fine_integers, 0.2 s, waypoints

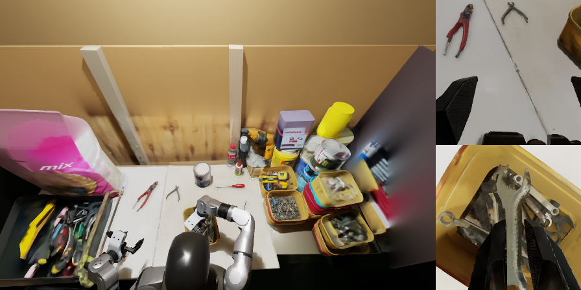R 232 26 117, -28 22 -93, 64 77 -1, 14. L 160 291 187, 76 -27 -59, -31 -95 4, 82. Camera -50 -61 1051, 66 0 -75, 3 -100 2
23246,2604,11673,-9439,-26264,-1636,1366,15998,29073,18733,26236,-3877,13239,8220

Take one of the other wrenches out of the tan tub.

18902,7611,12239,-9200,-26289,-1765,104,15995,29077,18736,26242,-3881,13238,8220
